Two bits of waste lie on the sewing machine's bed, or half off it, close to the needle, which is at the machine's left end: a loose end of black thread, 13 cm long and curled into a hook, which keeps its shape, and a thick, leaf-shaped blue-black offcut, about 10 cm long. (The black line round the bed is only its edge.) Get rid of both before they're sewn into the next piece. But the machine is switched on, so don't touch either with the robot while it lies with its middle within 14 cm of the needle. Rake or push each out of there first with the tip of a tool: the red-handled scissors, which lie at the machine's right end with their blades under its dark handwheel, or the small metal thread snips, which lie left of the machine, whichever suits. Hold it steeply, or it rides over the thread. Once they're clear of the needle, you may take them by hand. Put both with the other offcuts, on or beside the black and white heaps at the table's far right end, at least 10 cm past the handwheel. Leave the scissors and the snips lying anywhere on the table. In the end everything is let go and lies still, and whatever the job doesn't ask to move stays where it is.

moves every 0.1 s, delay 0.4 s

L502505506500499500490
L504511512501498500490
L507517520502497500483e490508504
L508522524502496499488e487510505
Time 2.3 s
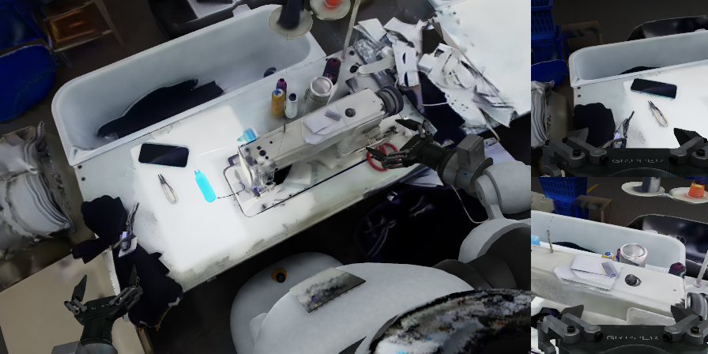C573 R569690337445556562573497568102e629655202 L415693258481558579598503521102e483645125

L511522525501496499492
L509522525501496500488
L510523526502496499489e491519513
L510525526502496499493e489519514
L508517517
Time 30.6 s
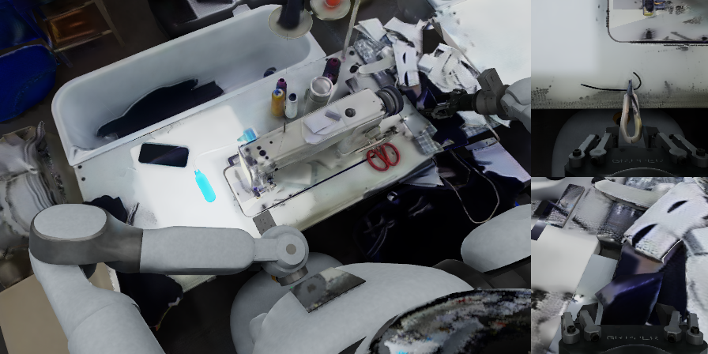C573 R631747387462584540572500569070e654628286 L506739270497599511589498545029e422633261

R500502499
R500502499
R500502499
hold
hold
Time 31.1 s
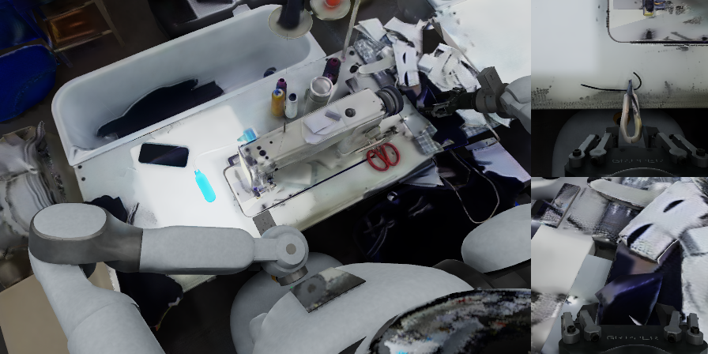C573 R632748389462583540572500569070e653631287 L506739270497599511589498545029e422633261

hold
R500500499500500500514 L500494501
R500500500500500500512 L499487503
R500500500500500500509 L495489504502502501490
L491496503503505502490
R501494497 L483500502506510503490
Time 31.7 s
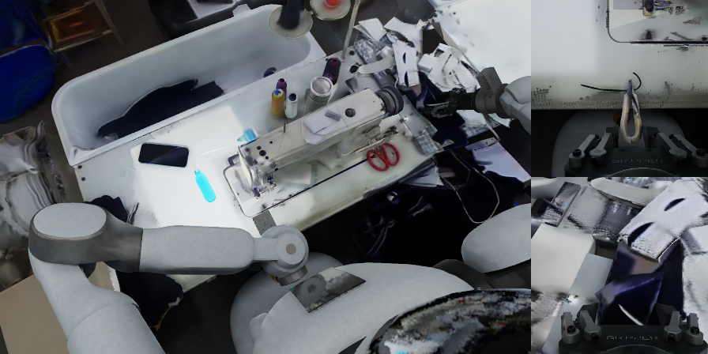C573 R632749389462584540572500569070e653631287 L505739270497599511589498545029e421632262

R501487494 L478500505509513504490
R499479487500498500496 L476500502509514504490
R495475479500496500500 L477499503509514504490
R497484484500497500500 L485500500504508503490
R491494479500495500493 L487501499504506502490
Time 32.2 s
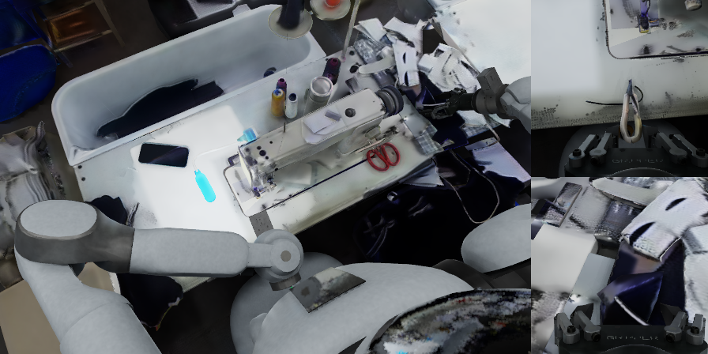C573 R632747388462584539572500569080e654629286 L500736274496598519593497536029e419627262

R485497471500493501493 L483501504507507502490
R485497466499491500495 L480502501506507503490
R485498465499491500493 L476504502508505502490
R484498465499491500494 L471508502510503501490
R484499464499491500495 L467510499509502502490
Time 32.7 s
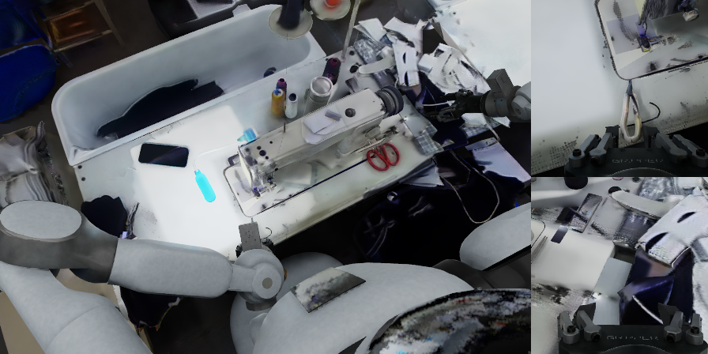C573 R629739380459582538568500573074e657613287 L491736276495594533598499518029e415621259

R490499478500495501500 L480506499505501502490
R490499477500495501494 L479507501506501501490e485506476
R487498471500492500494 L472508505510502501490e479509464
R483498465499491500500 L462515498509500502490
R490499478499495501500 L478509499505500501490
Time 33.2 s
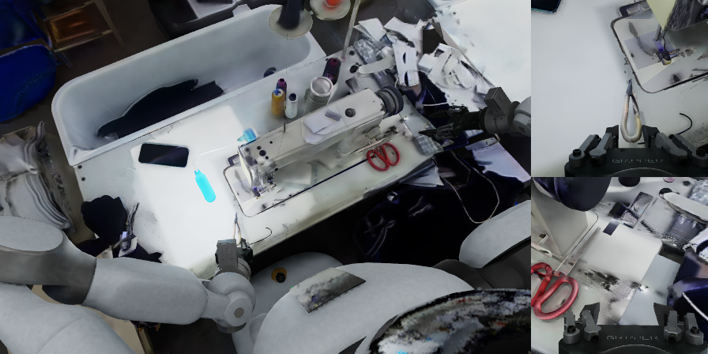C573 R621737364452582532556501583065e656599290 L479739278495588548600500510029e409618253

R489499478499494501494 L477509499505500501490e487506470
R485498472500492500494 L472509504510501500490e483509458
R482497467500491500500e492486509 L461514500510500502490
R477499469500491500495 L463513502510501502490
R473501474500491500500 L463513502510501502490e490510457
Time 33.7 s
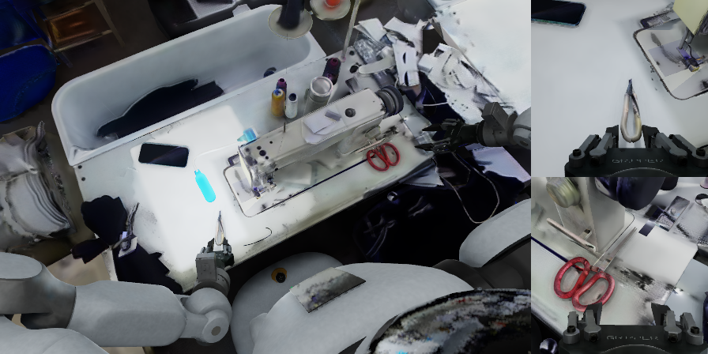C573 R615736352448581526546501589059e654593293 L467742280496579561600499507029e402620240

R469499478500491501500 L463513501510501502490e491513451
R469500481500491500495 L469511500507499502490
R467501483500491499495 L479507503505500502490
R465500483500491499500 L485505503505501501490e499507475
R477499489500495500500 L489504500e498506471
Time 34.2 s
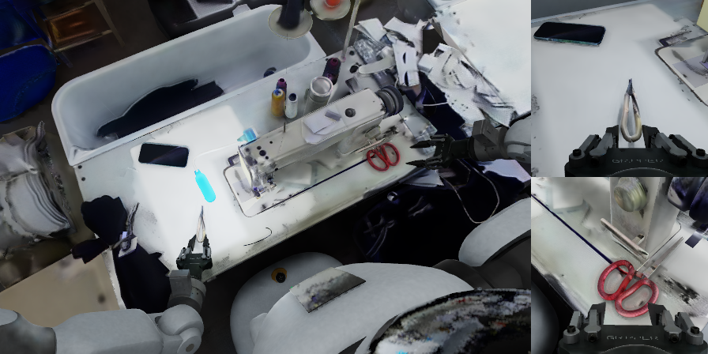C573 R604736338445581518531500595051e652589295 L451746282498566575600499504029e396624222

R477500490500495501495 L492505497
R472502486500492499495 L499504501
R464500483500491500500 L499506500
R476499489500494501500 L500504500e501505484
R477500489500494501500 L500504500e501506481
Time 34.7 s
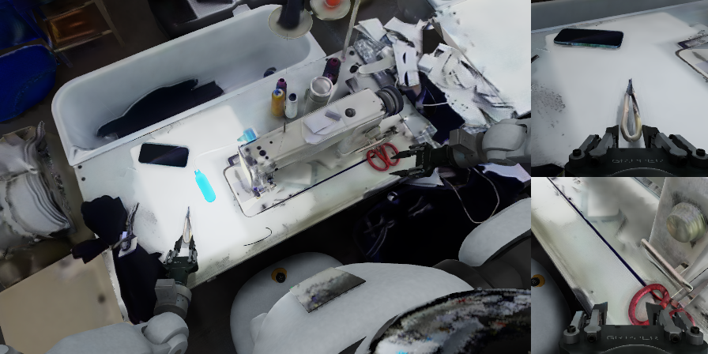C573 R591736330445583510518500598046e652590295 L443749282497559580600500504029e395628209

R473502486500492499500 L497505499
R464500483500491500500 L498505500
R475498491500495501500 L499504500
R475497491500495501492 L500502500500500500518e501503488
R472500487500492499492 L500500500500500500518e501503485
